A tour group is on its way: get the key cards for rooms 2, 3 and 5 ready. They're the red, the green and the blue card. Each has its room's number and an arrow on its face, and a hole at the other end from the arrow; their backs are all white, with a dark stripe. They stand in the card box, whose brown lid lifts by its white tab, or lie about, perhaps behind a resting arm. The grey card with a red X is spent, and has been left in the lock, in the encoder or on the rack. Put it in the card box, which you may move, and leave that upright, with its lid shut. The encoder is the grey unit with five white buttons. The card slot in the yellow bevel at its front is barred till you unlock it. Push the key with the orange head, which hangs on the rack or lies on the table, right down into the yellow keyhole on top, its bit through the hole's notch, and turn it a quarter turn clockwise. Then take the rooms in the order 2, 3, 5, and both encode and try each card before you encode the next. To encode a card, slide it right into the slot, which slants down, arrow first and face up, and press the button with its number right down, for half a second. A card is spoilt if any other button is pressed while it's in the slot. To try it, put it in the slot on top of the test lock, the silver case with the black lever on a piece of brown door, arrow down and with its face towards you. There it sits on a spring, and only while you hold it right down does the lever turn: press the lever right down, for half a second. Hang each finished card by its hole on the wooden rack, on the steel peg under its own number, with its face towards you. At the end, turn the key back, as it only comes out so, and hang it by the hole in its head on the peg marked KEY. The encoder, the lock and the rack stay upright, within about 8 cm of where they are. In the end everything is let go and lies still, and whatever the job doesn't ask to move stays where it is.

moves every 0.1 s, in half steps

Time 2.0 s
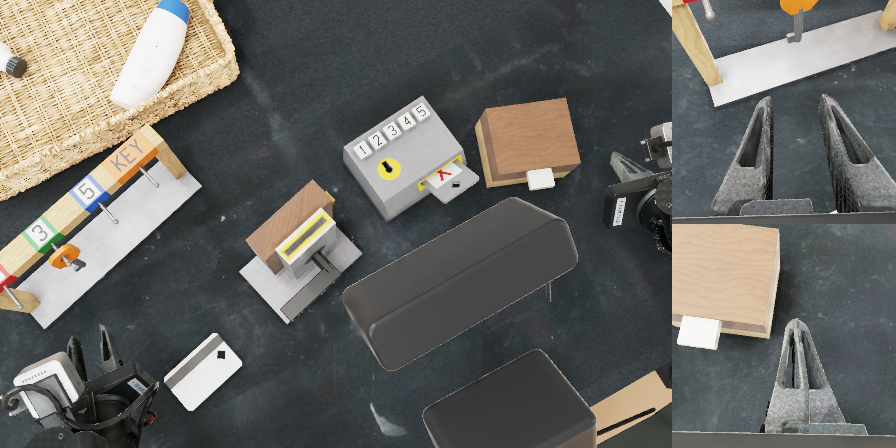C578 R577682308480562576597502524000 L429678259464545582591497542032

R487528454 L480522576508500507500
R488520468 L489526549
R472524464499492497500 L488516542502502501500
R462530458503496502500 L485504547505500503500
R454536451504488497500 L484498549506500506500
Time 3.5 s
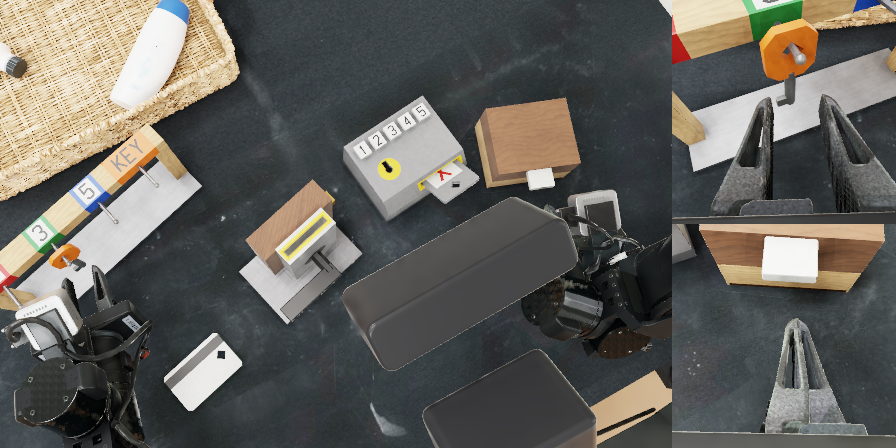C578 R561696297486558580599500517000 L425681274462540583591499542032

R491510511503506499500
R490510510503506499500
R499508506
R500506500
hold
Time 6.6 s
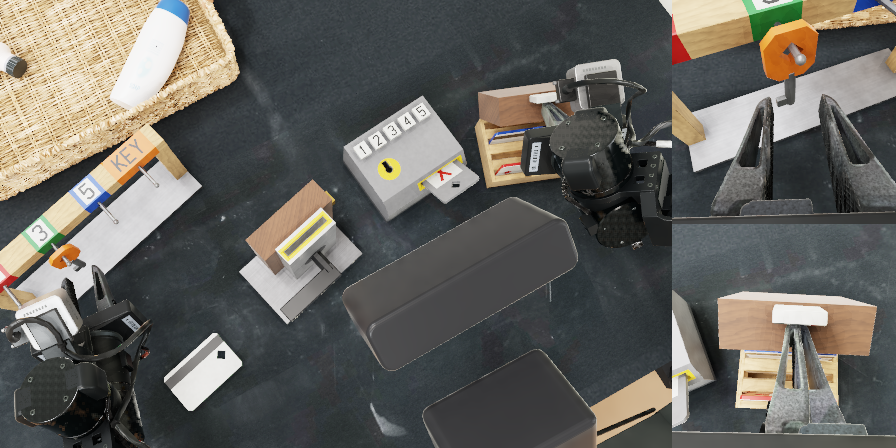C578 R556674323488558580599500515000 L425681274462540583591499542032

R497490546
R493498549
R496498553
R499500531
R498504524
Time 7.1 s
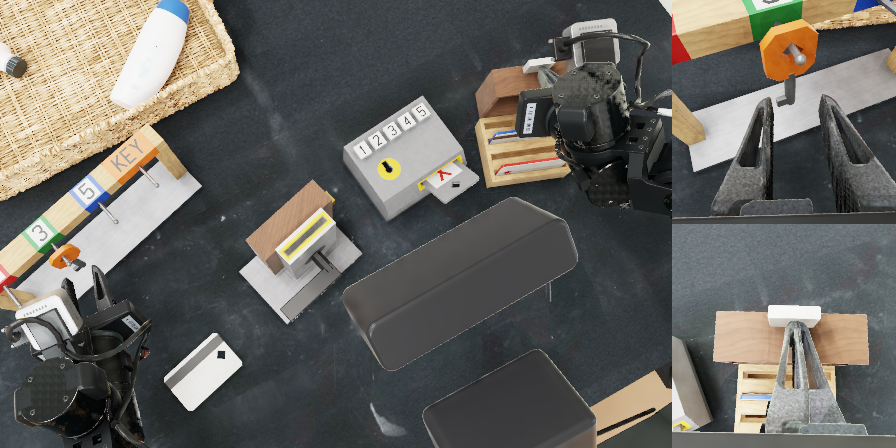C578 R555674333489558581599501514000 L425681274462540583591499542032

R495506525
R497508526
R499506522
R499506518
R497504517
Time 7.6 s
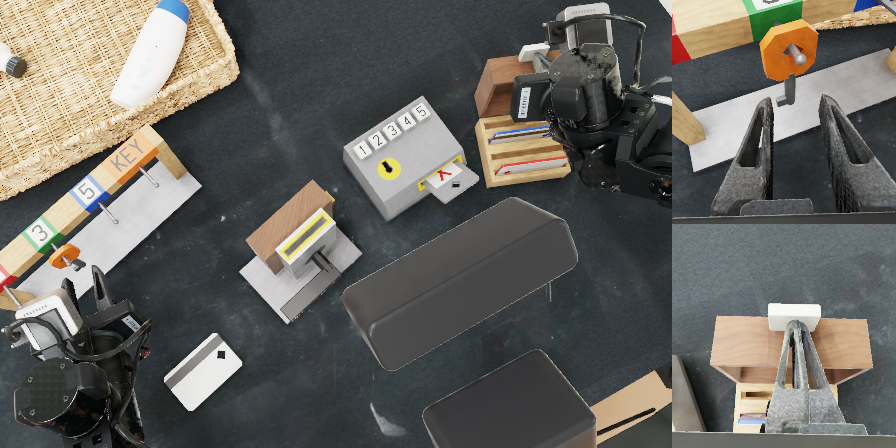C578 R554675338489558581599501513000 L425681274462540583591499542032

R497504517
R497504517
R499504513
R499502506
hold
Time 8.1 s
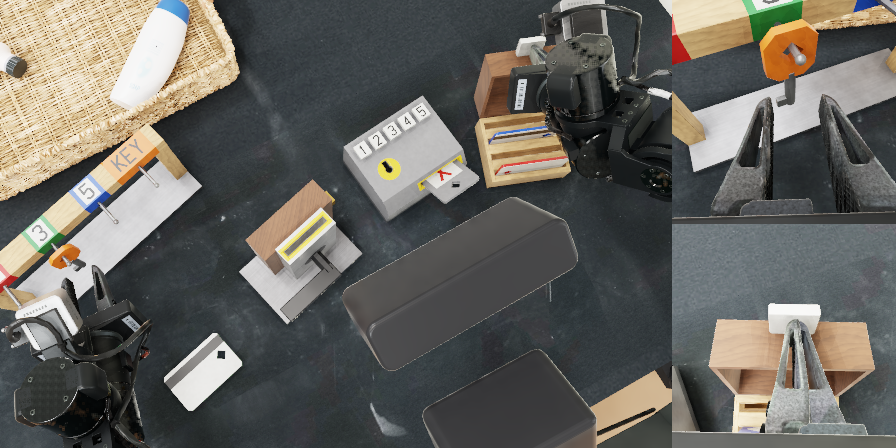C578 R554676340489558581599500513000 L425681274462540583591499542032

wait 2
R501484494
R503470486
R504456481
R502448485
R499468481497500510500
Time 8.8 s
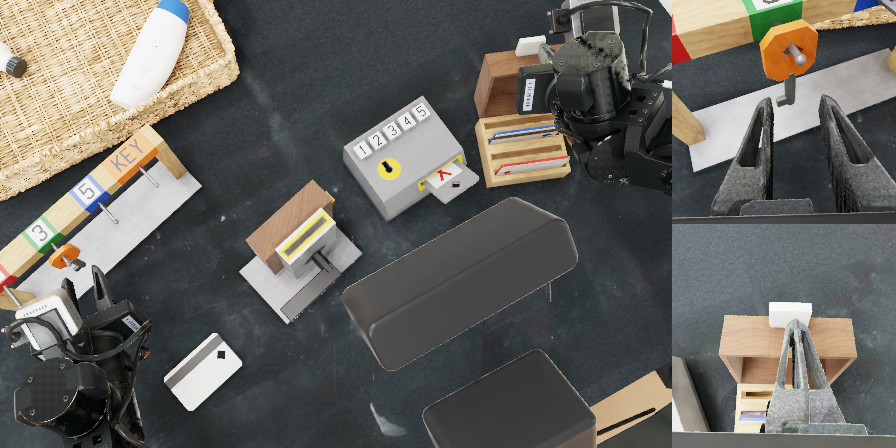C578 R554669337489558581599500513000 L425681274462540583591499542032

R498490478492500518500
R495512472486500524500
R491520467482502529500
R490522465479502529500
R491522467479500529500
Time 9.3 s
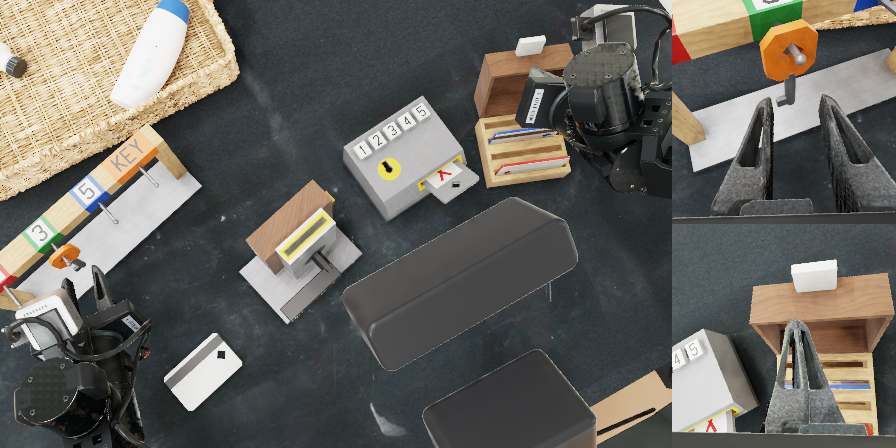C578 R551672330475565572596527510000 L425681274462540583591499542032

R493520468479502529524
R497518469481504530524
R497516469481504530517
R498518467479504529500
R495516468479504529500
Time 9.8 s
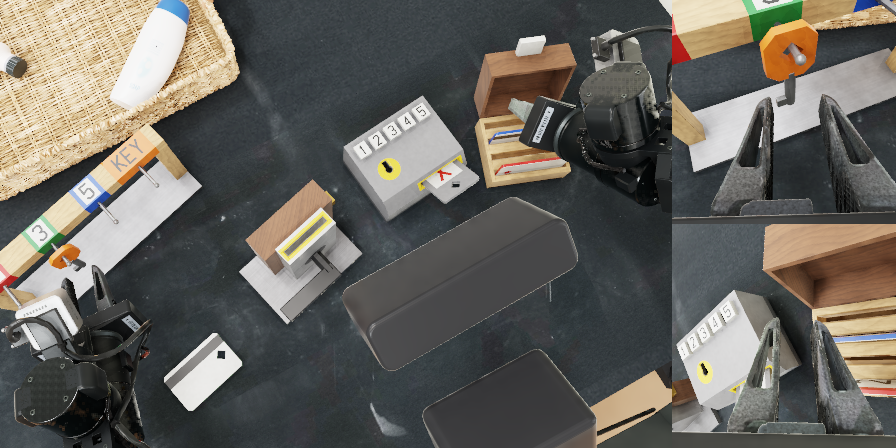C578 R549677322458568560585553499023 L425681274462540583591499542032

R495516468479504529500
R493516468479504529500
R493516468477504528500
R492516470477502528500
R492514470477504528500
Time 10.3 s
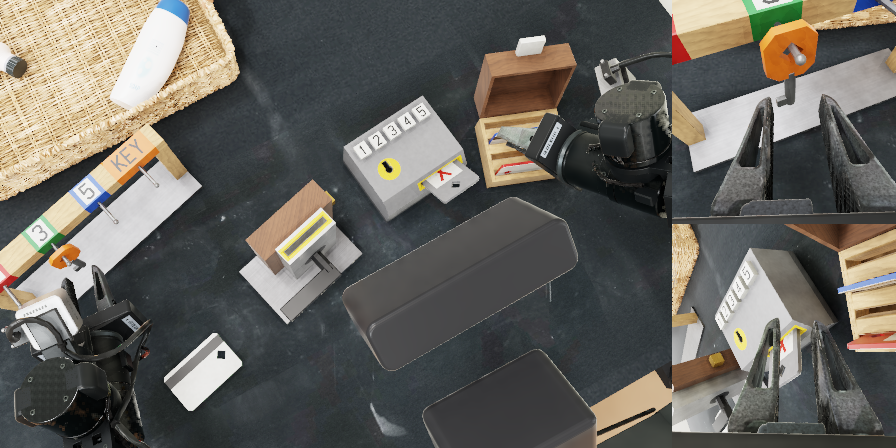C578 R545681314441565547567573484023 L425681274462540583591499542032

R494514469475504528500
R493512467475502528500
R496510466478504527500
R499510465479504525500
R502508476485502515500
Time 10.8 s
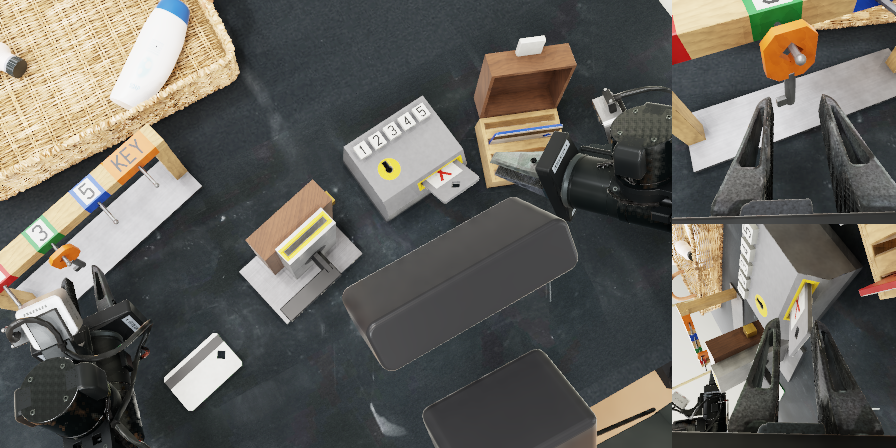C578 R543683307427557537547582467023 L425681274462540583591499542032

R500508479486500513500
R496506482486502517500
R499510481485502515500
R501512487489502508500
R497512494493502505500
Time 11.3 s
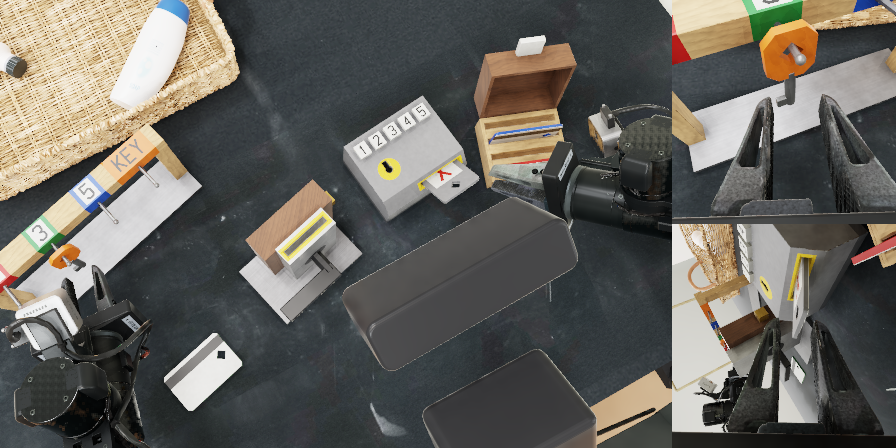C578 R542683303421551533536583458023 L425681274462540583591499542032

R490512497492500507500
R489514496490500506500
R490516497488502505500
R495512497492500502500
R499510497
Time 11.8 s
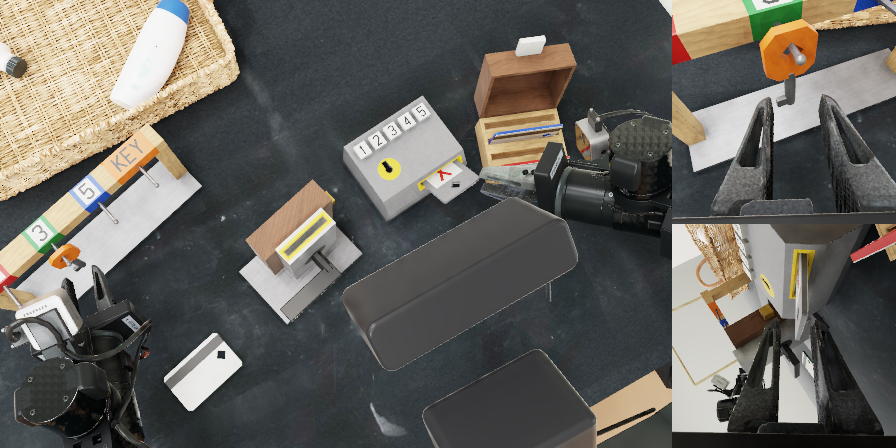C578 R539685303418549530532582452023 L425681274462540583591499542032

R503506499
hold
hold
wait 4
R493518501499500497500
R485534503497498494500
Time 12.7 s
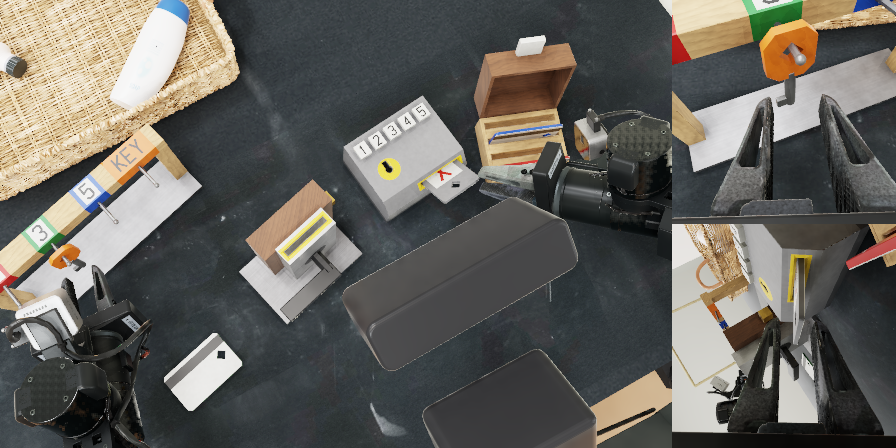C578 R539687304419550530532582452023 L425681274462540583591499542032

R476530507497498496500
R468512512503500504500
R476502510
R488504500
R496502500498498499476
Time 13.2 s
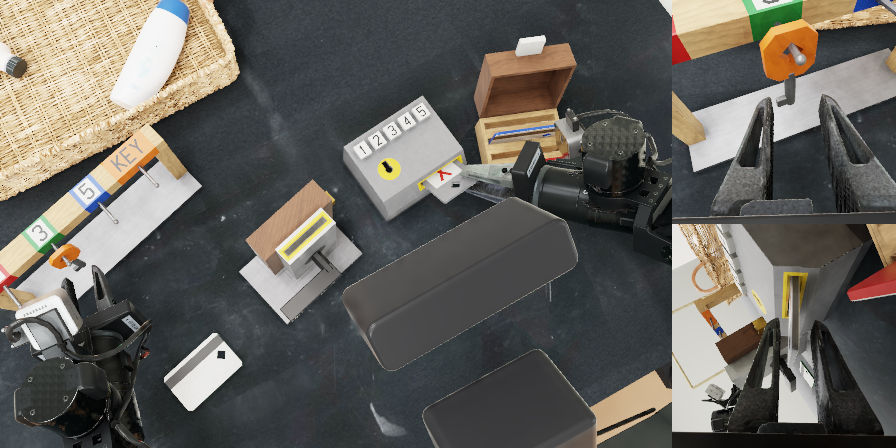C578 R535690305418549530532582453017 L425681274462540583591499542032

R497498501500498500476
R499498502500500500489
hold
hold
hold
R501490494501500503496
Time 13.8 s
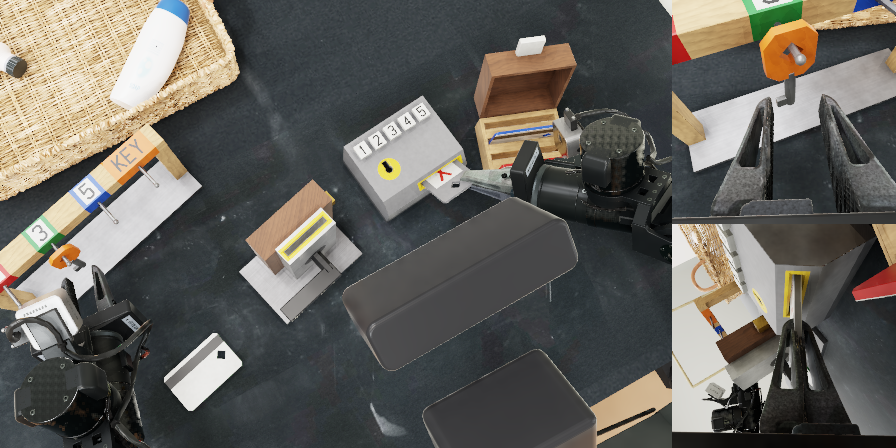C578 R534689305418549530532582452004 L425681274462540583591499542032

R506480490
R511470481503498504496
R514464476503498506496
R516464472502498505496
R516462472
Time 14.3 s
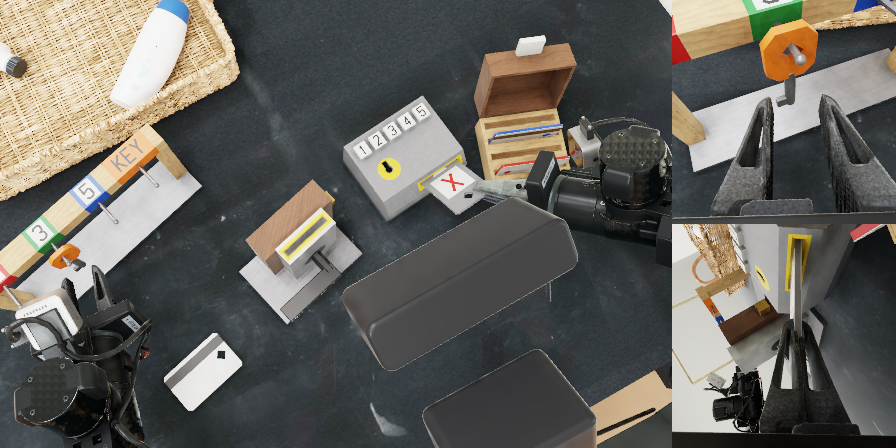C578 R538685300418549529532582453004 L425681274462540583591499542032

R514470478
R512478484
R511486488502502501497
R511494488
R511494485498500499497
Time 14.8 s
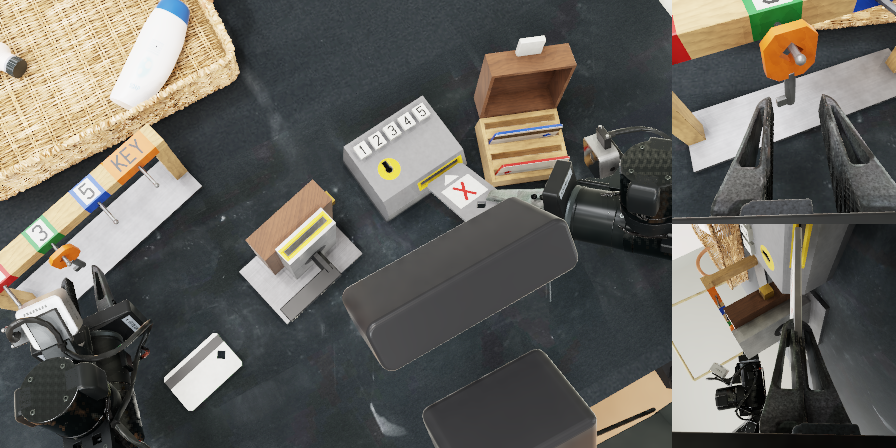C578 R540681297418549530532582453004 L425681274462540583591499542032

R508496491
R503494495
R503496499
hold
hold
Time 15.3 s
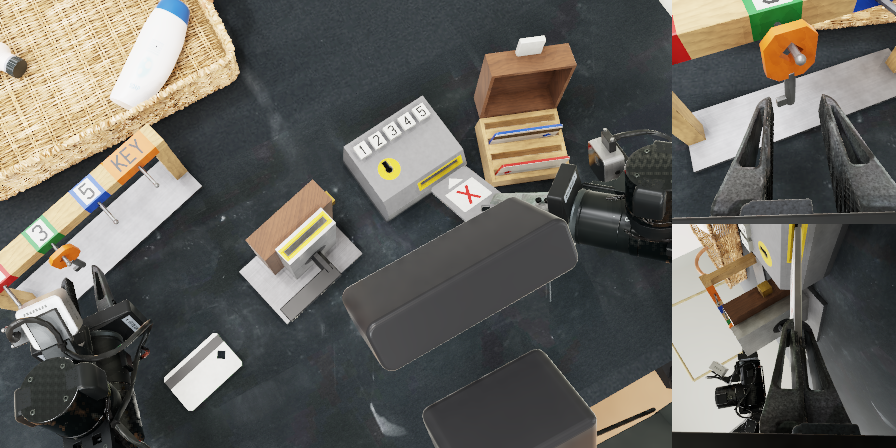C578 R541681296418549530532582453004 L425681274462540583591499542032

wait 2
R502498501505494498496 L499500497
R504498505513488498496
R509494512521482496496 L497498496503498499500
R512490516524480493496 L496496495
R513484521527480492496 L497498496
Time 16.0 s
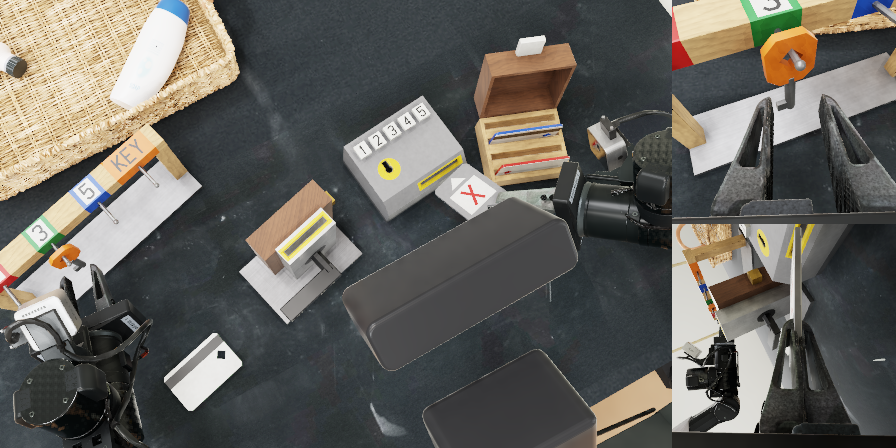C578 R543680296416549523542586471004 L424680274462539584591498542032

R511482522529478493496 L498502495
R512482523529478493496 L497502496
R512484523526478494496 L497502496
R513486521526478494496
R513488521528478495496
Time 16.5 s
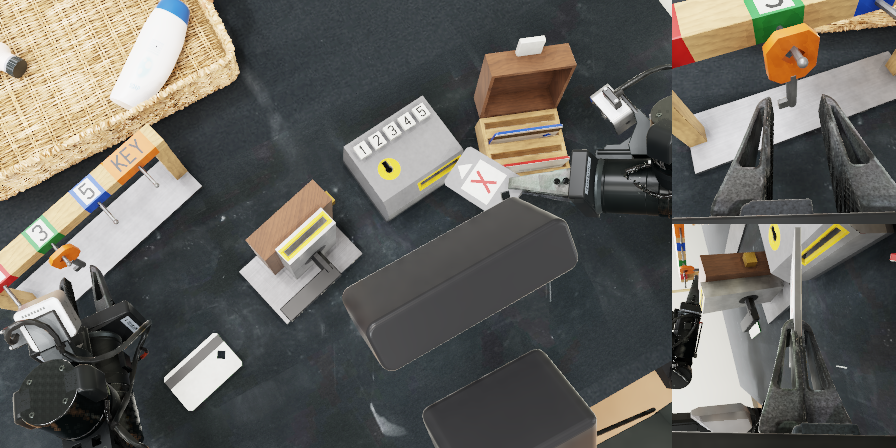C578 R545677300414549515550587503004 L424681274462539584591498542032

R513490518528478495496
R513492518528478495496
R514494517525478496496
R514498519525478496496
R514500519527478497496
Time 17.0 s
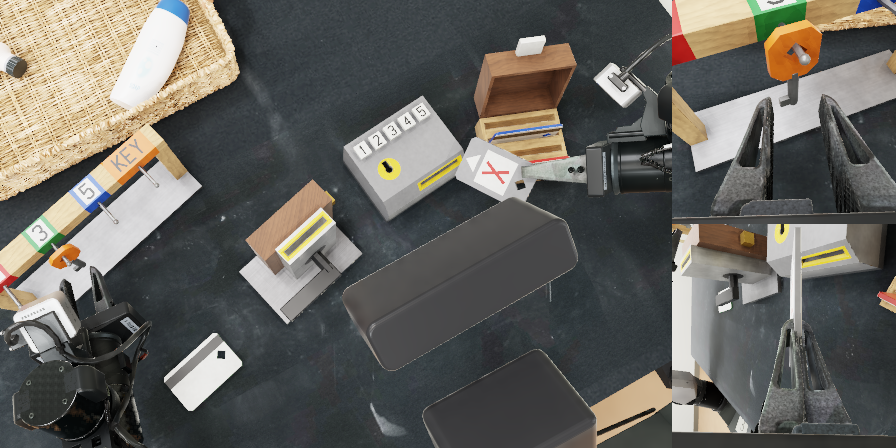C578 R549675303413548508547580537004 L424681273462540584591498542032

R513502521526478499496
R515502522524478498496
R516504525524478498496
R515504527526480499496
R515504527525480500496
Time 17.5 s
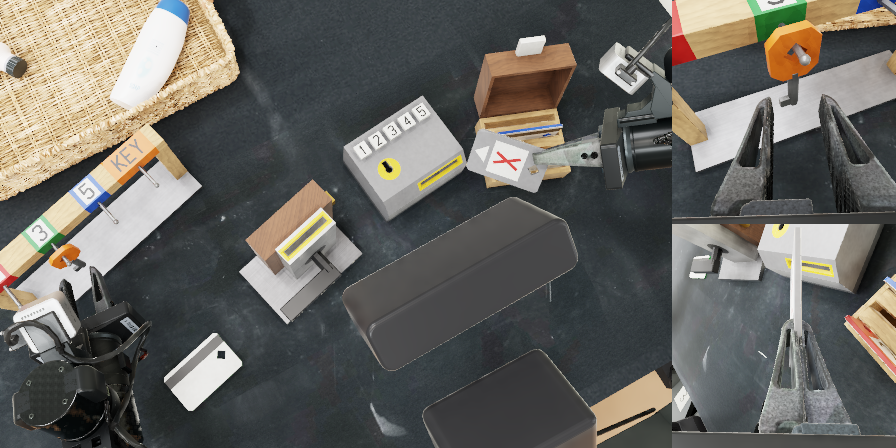C578 R552675307412548500536566566004 L424681273462540584591498542032

R515504527525480500496
R514504528525480500496
R513502526525480500496
R513502526525480500496
R511500525524480502496
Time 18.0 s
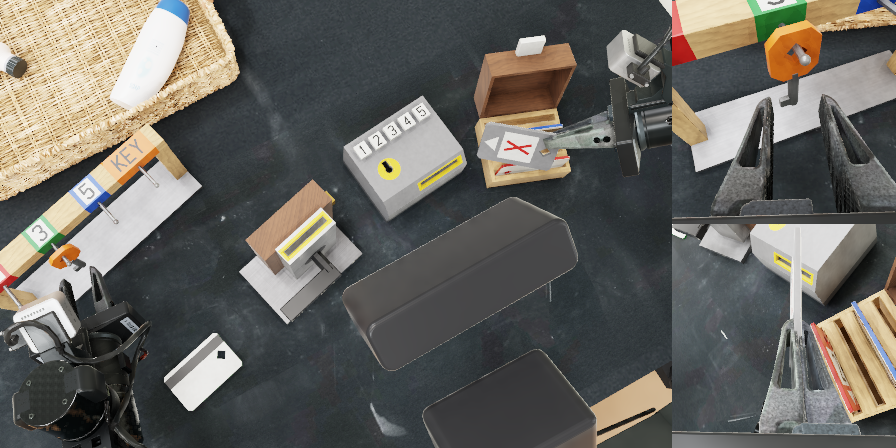C578 R555674312412548495519545587004 L424681273462540584591498542032

R511500522524480502496
R510500519524480502496
R509500517523480504496
R509506517524480506496
R512510516525480505496
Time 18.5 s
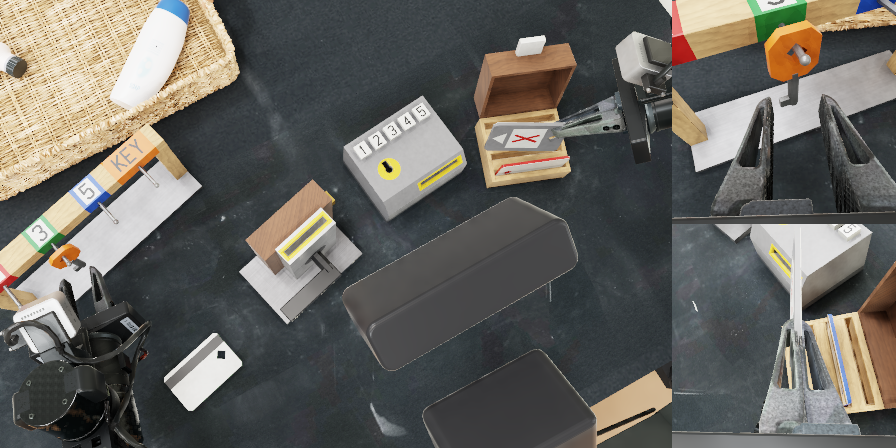C578 R557673314412547488498520598004 L424681273462540584591498542032

R517526514524482502497
R520534513521486503497
R516530509511492501497
R512526507503496499497
R511524504504498497497
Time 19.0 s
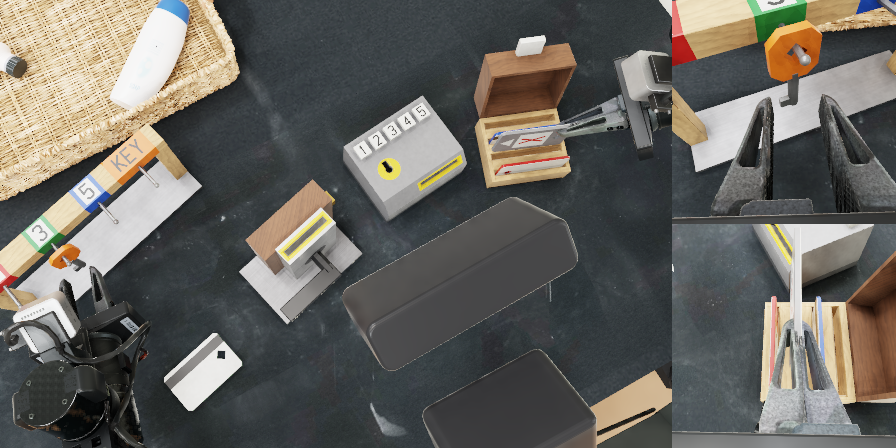C578 R560679316413547486487505599004 L424681273462540584591498542032

R510522503504500497497
R508520502504498497497
R509518500
R509518500503498499497
R509518500
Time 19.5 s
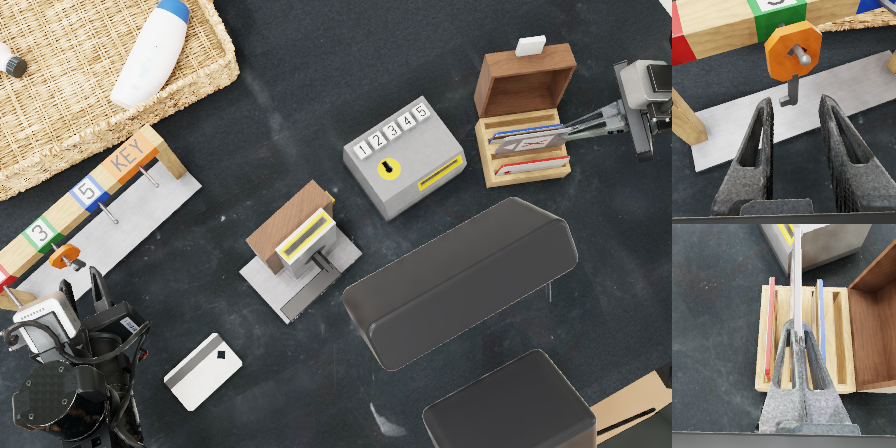C578 R562683316414549486485502599004 L424681273462540584591498542032

R506514501501500498496
R503510502
R502504501
hold
hold
R502508501
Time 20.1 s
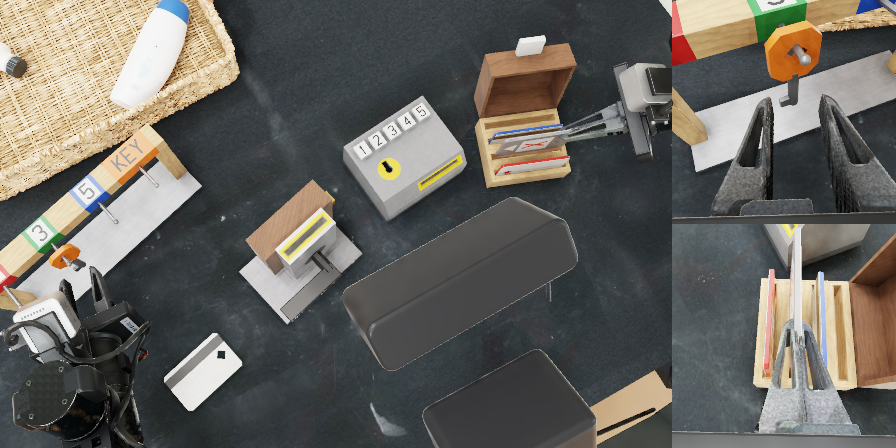C578 R563684316414549487485501599004 L424681273462540584591498542032

R503512502
R503516502499502502496
R503518502
R503512502
R502506501
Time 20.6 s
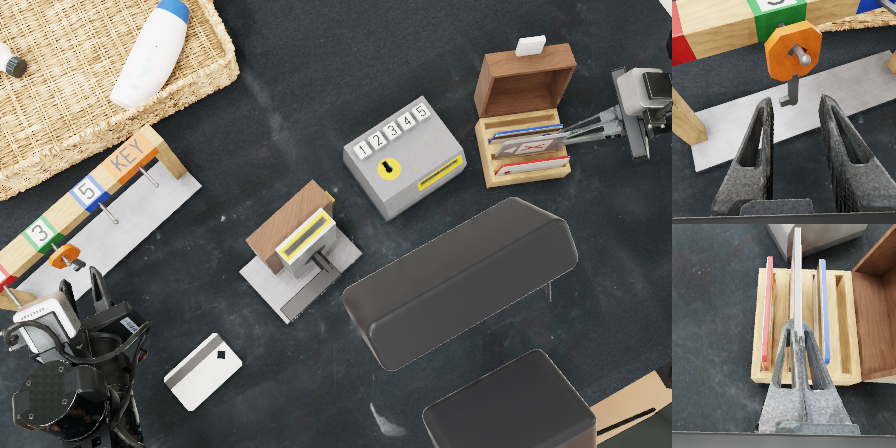C578 R563687317414549487486501599004 L424681273462540584591498542032

hold
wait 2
R500502500
R500506500502500501496
R498508499
R498508499
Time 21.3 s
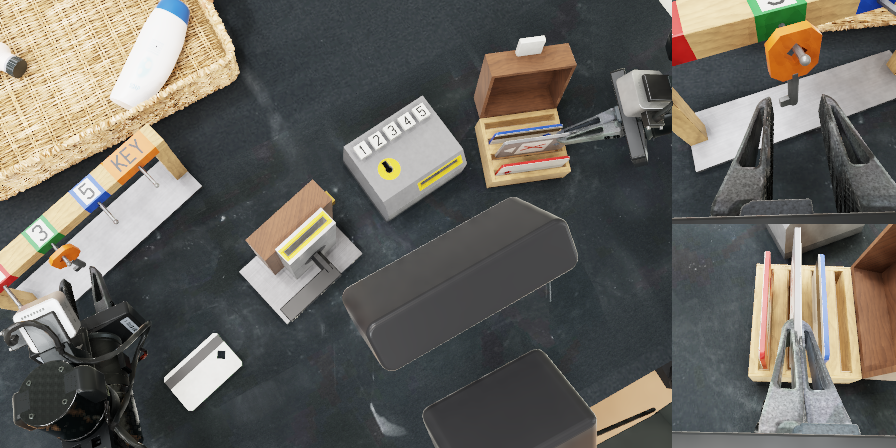C578 R564689317414549488486500599004 L424681273462540584591498542032

R497508496
R498510495
R498514495497500501496
R498516495
R498516495
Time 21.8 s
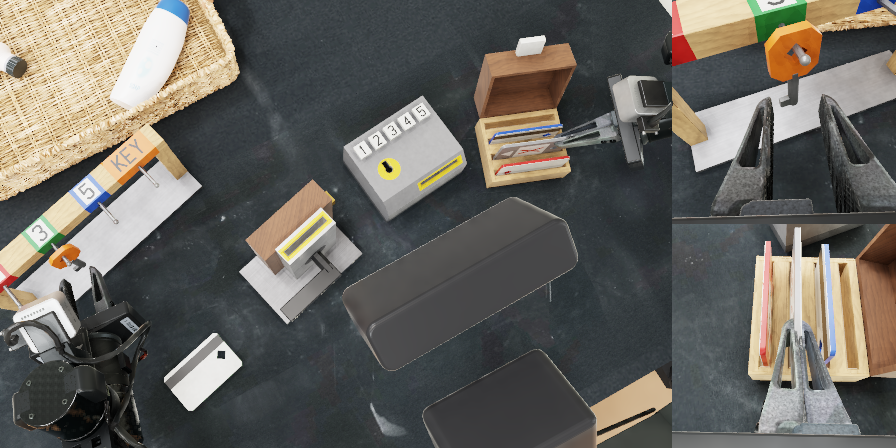C578 R564692317414549488487500599004 L424681273462540584591498542032

R497514496
R498514499
R499516502500498500496
R499514502
R498508499
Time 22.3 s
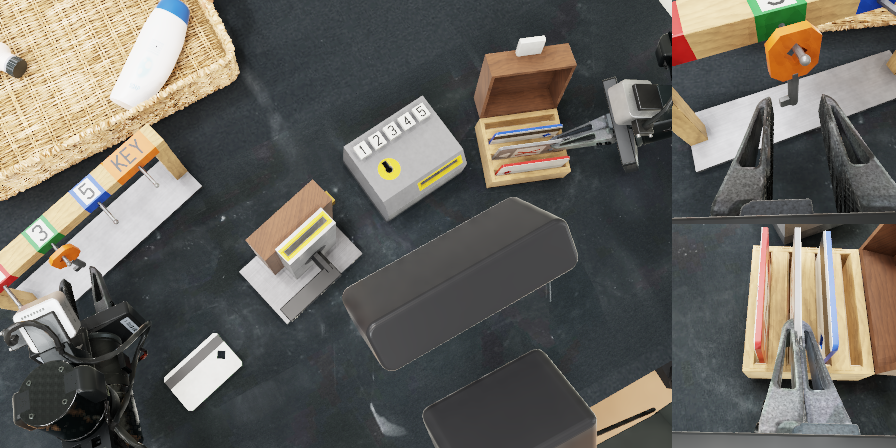C578 R564694317413548488486500599004 L424681273462540584591498542032

hold
hold
hold
R498500499500500500514
R500500500500500500508
R500500500501500498505
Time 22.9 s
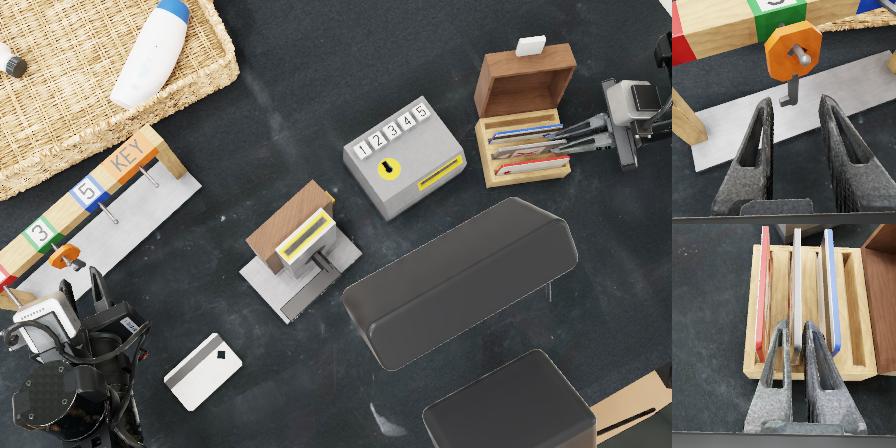C578 R563695317413549488486501599013 L424681273462539584591498542032

hold
hold
hold
R506496501
R513492501
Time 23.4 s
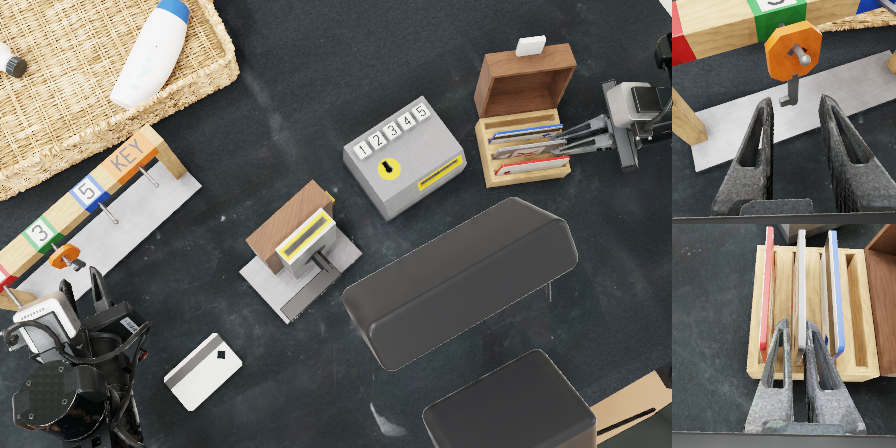C578 R564694316414549487485500599012 L424681273462539584591498542032

R528486507
R542482512
R532468509498502499500
R516460504499500497500
R479440493502484497500
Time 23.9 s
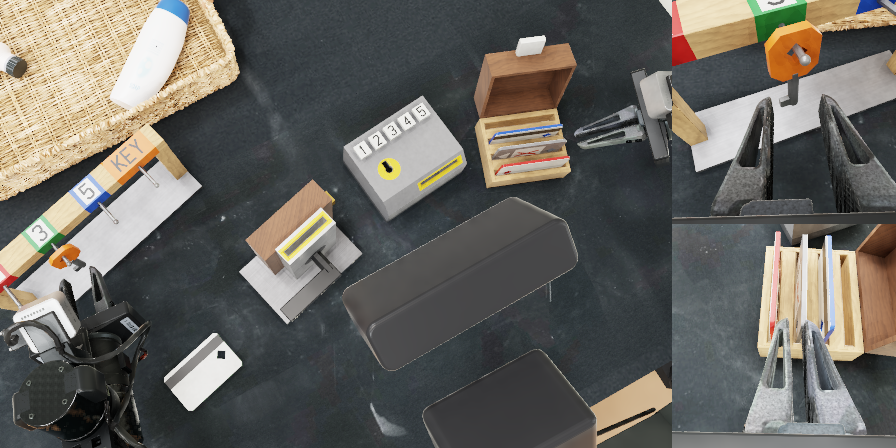C578 R569687316414549485483500598012 L424681273462539584591498542032

R450426483504470497500
R423424478508462502538
R415432475507462504538
R410436473508462507525
R410434473509462509506
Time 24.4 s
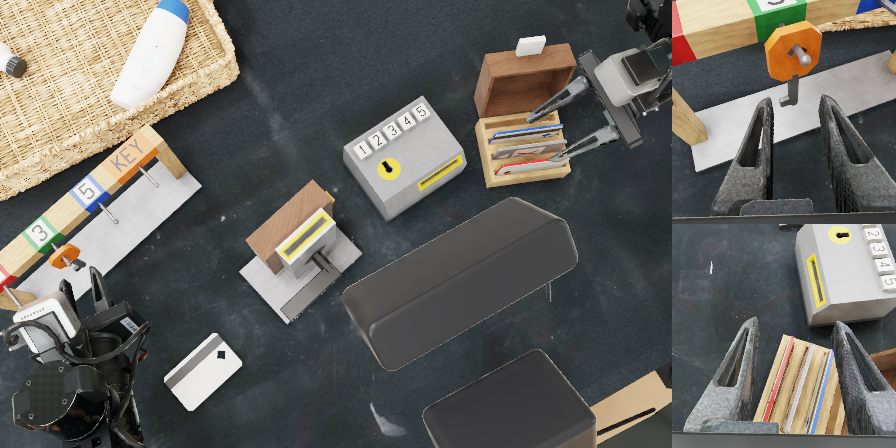C578 R550671310422549461455498589049 L424681273462539584591498542032

R412432469510462510500
R414432470509464508500
R415434464510466506500
R414438461509468508500
R424450464508474507500
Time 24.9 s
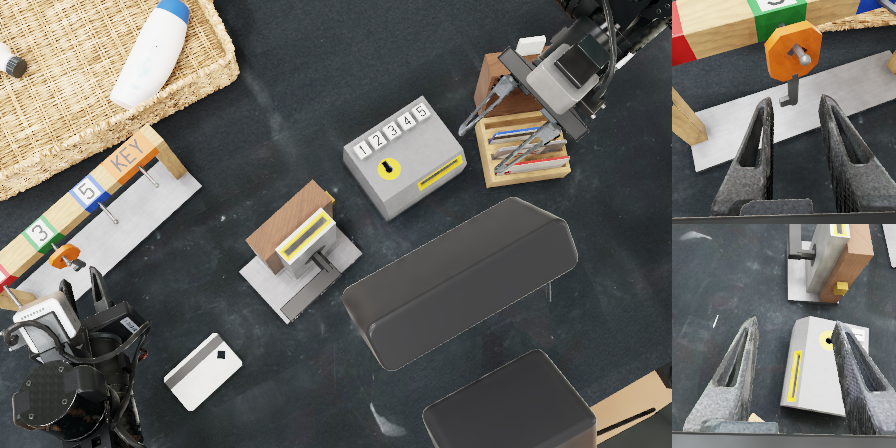C578 R530655301433549444432489572050 L424681273462539584591498542032

R440466471506480506500
R454476476504486505500
R463482480502490501500
R476488486502492501500
R480492491502494501500
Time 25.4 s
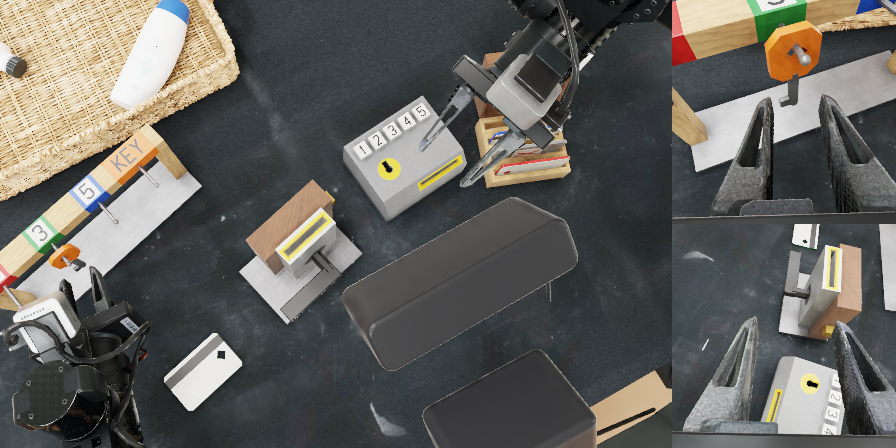C578 R521649296438549439425485564050 L424681273462539584591498542032

R482496492
R483496490501496503500
R484494491
R485494494
R487496495502498501500
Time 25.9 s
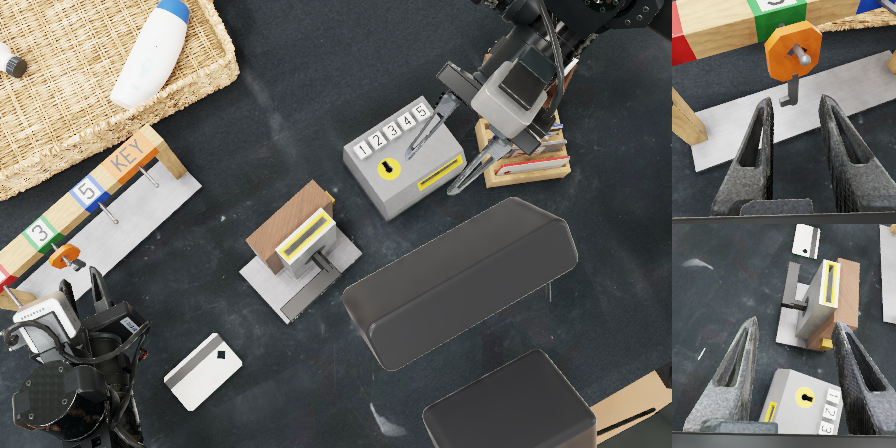C578 R517647294439548437423484562050 L424681273462539584591498542032

R487496495
R487498495502496501500
R492500498
R496502500
hold
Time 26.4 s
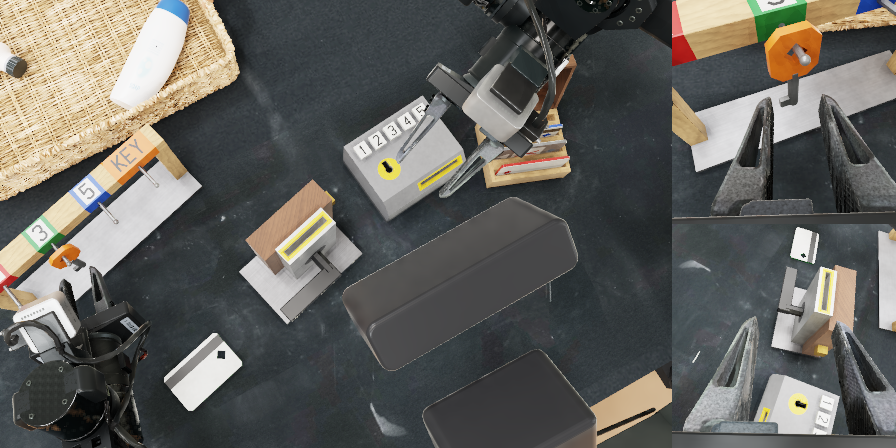C578 R516647293440549437422483561050 L424681273462539584591498542032

hold
hold
L496510511
L489520524
L487522527
L487520527500500500500
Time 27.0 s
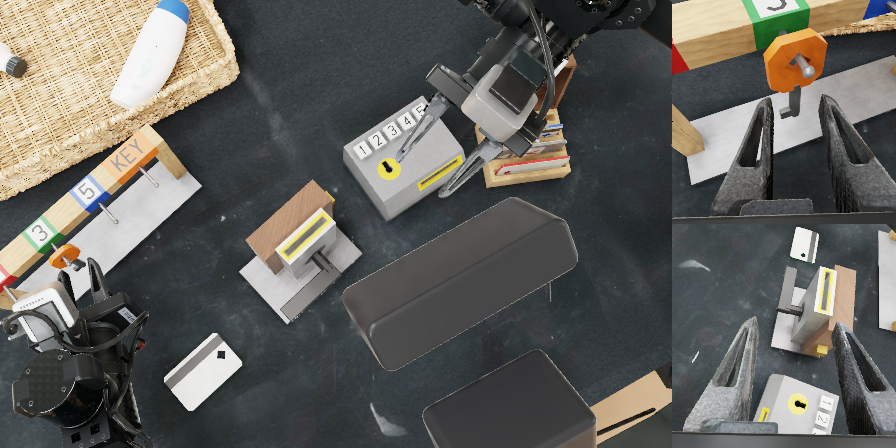C578 R515647293440549437422483561050 L423682277462538584591498542032

L492510518
L496508511
L499506506498500499468
L498502503500500500468
L499502502500500500483
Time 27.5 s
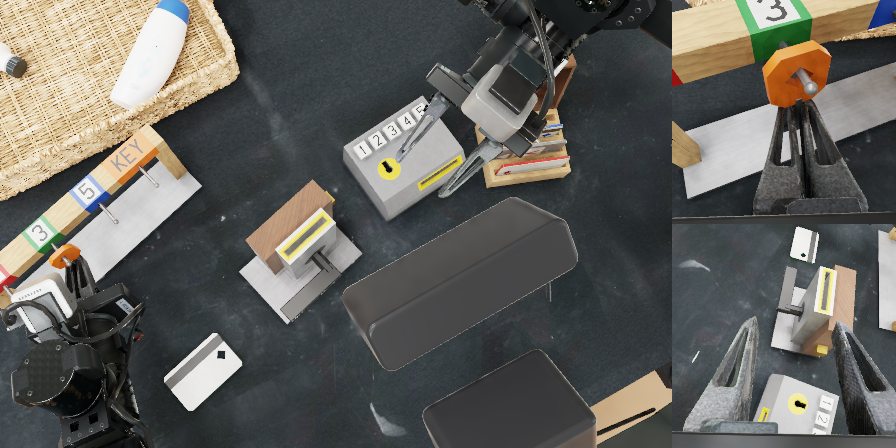C578 R515647293440549437422483561050 L422683279462538584591498542007

L500504500498500499494
L500504500498500499494
L499502502500500500494
L501492503
L501480503503500502494
L511486492502502501494
L519494486498502499494
